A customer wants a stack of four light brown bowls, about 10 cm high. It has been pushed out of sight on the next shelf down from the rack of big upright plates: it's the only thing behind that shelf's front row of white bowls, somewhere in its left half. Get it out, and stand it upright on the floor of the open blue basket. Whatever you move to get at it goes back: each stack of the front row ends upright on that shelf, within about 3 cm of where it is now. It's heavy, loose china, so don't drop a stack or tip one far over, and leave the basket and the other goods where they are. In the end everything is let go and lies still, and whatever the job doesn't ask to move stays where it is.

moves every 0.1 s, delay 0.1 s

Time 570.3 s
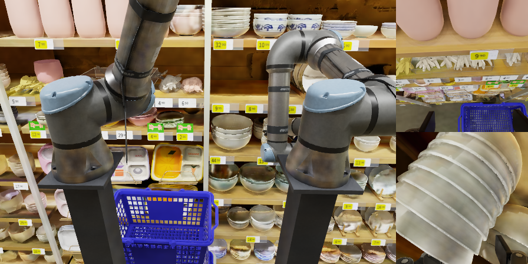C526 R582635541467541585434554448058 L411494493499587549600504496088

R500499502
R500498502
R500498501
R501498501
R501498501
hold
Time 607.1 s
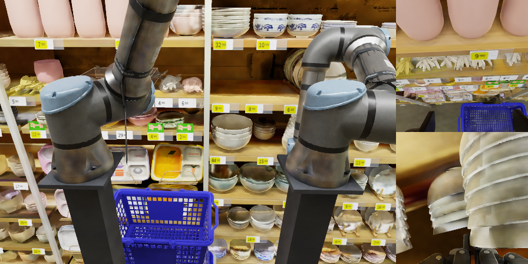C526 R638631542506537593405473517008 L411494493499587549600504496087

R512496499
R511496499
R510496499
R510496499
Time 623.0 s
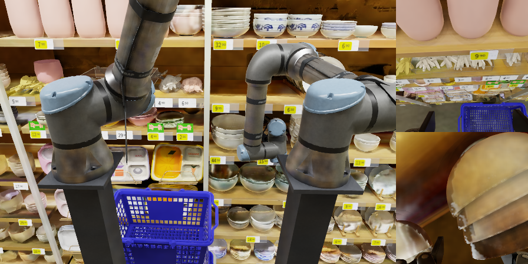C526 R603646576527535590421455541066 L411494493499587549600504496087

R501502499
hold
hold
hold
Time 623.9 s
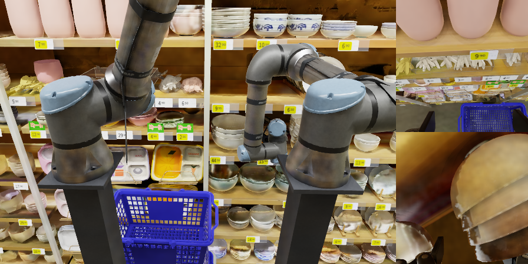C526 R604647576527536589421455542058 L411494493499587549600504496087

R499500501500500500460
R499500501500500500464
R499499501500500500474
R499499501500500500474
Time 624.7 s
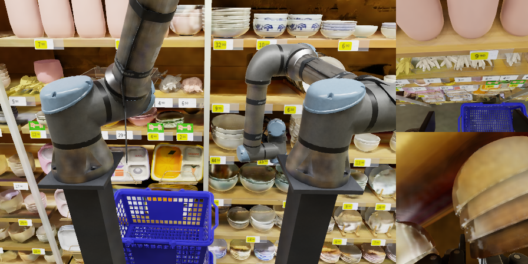C526 R603647576528536589421455542016 L411494493499587549600504496087

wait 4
R501497499
R501495499
R502493498
R502492498
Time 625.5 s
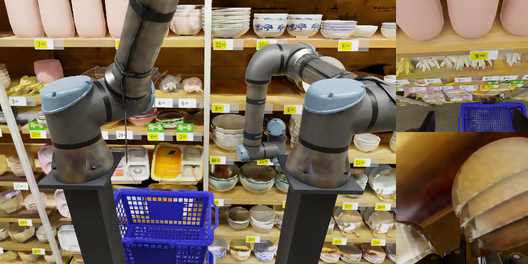C526 R603647576528536589421455542015 L411494493499587549600504496087

R502493498
R502495499
R501496499
R501498500
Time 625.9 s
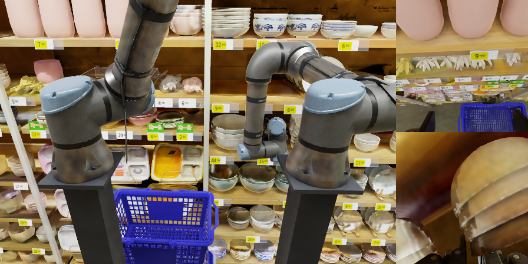C526 R604645576528536589421455542015 L411494493499587549600504496087

R501498500
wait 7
R499500494
R498499488500501500490
R498499483499502500490
R497498479499503500490
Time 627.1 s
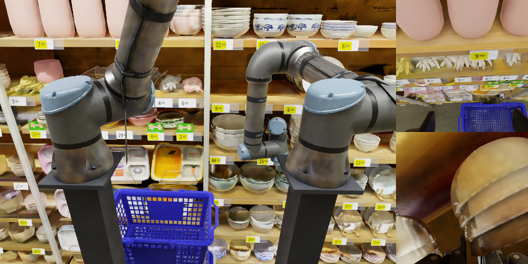C526 R604645575528536589421455543015 L411494493499587549600504496087

R497498477499503500490
R497497476499504500490
R497497475499504500490
R497497477499504500490
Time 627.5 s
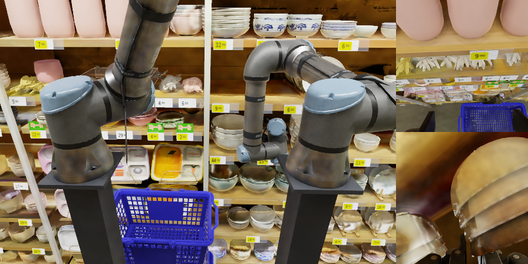C526 R603644569530536588422456545015 L411494493499587549600504496087

R498498477498504500490
R498498477498504501490
R499498476498504501490
R499498475498505501490
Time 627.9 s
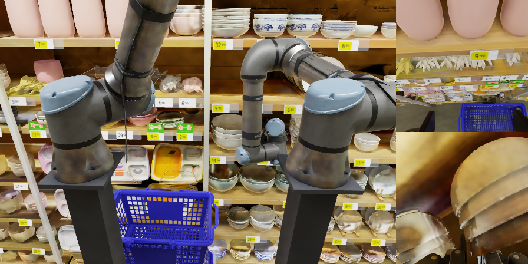C526 R603644564533538586424456548015 L411494493499587549600504496087

R500498475498505500490
R500498475498505500490
R500498475498505500490
R500498480498504500490
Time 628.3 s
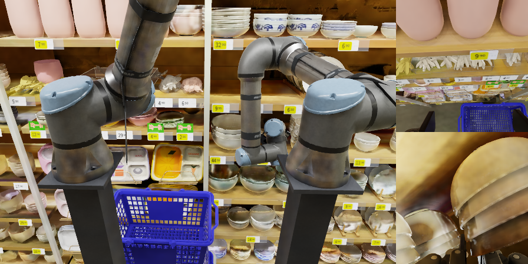C526 R603643558536539584426457552015 L411494493499587549600504496087

R499499480498504500490
R499499479498504500490
R499500478498505500490
R499500476498505500490
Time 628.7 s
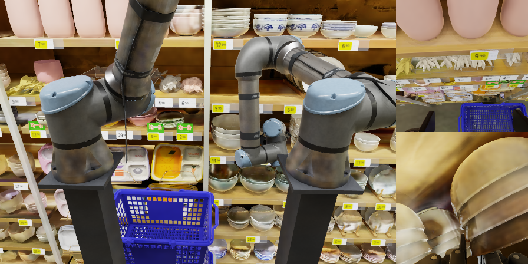C526 R603643553539541582428458555015 L411494493499587549600504496087

R498500475498505501490
R498501475498505501490
R498501476498505500490
R499501480498504500490
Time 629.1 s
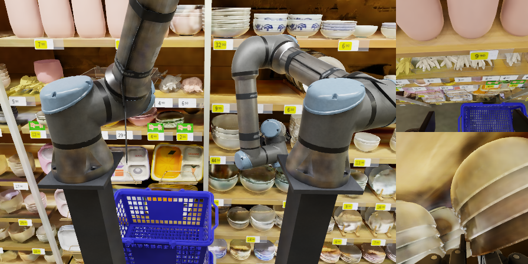C526 R602643547542542580431458559015 L411494493499587549600504496087

R499501481498504500490
R499502482498503500490
R499502483498503500490
R498502484499503500490
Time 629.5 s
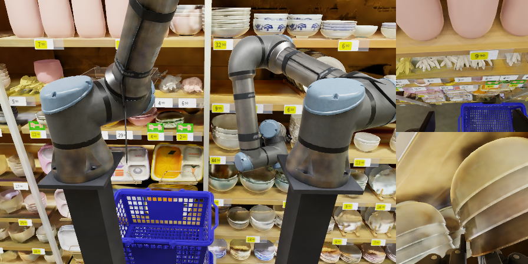C526 R602643542545543578433459562015 L411494493499587549600504496087

R498503485
R498503486499502500490
R499504486
R500504487498502500490
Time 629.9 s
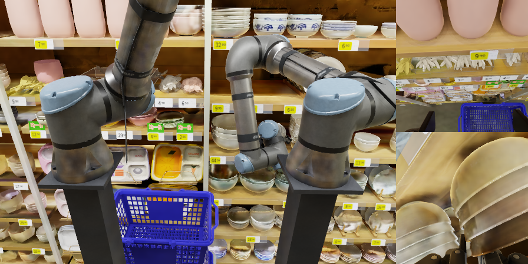C526 R601643539546544577434459563015 L411494493499587549600504496087

R500504488
R500504489
R500504490
R500503491499502499490
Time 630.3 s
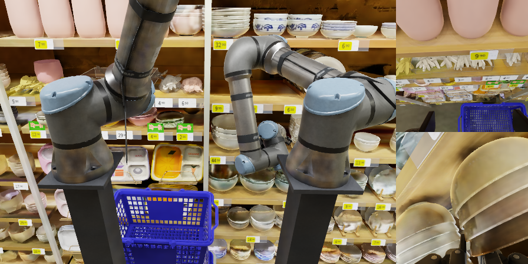C526 R601643537547545576435459564015 L411494493499587549600504496087

R500504491
R500503493
R500504494
R500505495
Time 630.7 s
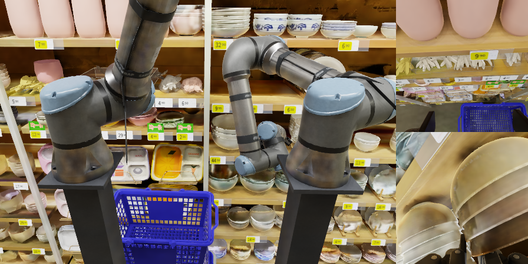C526 R601643535548544575436459565015 L411494493499587549600504496087

R500506495
R501506496
R501506496
R501506496
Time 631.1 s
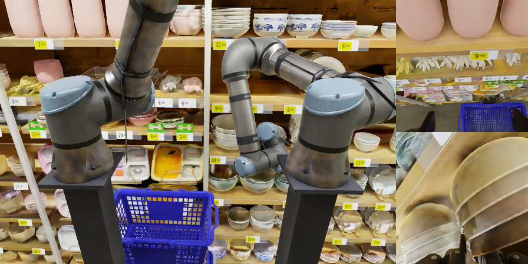C526 R601644534549545575436459565015 L411494493499587549600504496087

R500506496
R500506496
R500506496
R500506497
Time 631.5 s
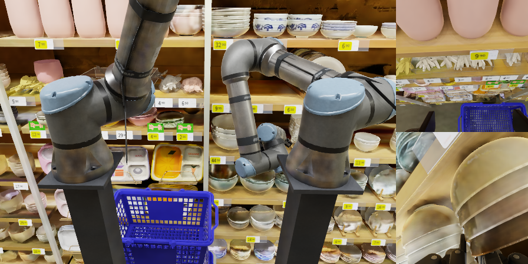C526 R601645534549545575436460565015 L411494493499587549600504496087

R500506497
R500505497
R500504497
R500503498
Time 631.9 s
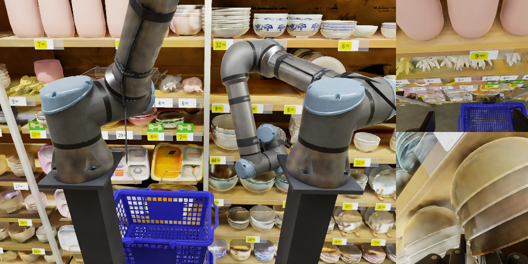C526 R601645533549545575436460565015 L411494493499587549600504496087

R500503498
R501503498
R501502499
R501502499
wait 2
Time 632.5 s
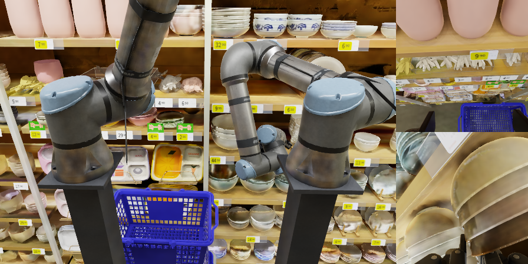C526 R601646533549545575436460566015 L411494493499587549600504496087

hold
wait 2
R500499500499500500540
R500499500499500500540
R500499500499500500540
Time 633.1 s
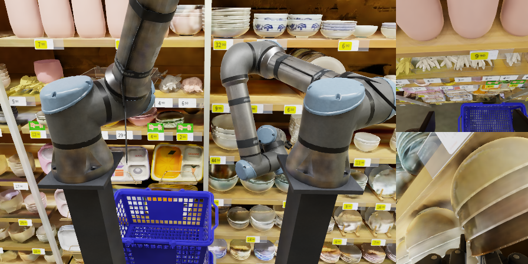C526 R601646533549545575436460566015 L411494493499587549600504496087

R499499501500500501540
R499500500500500501530
R499500500500500501515
hold
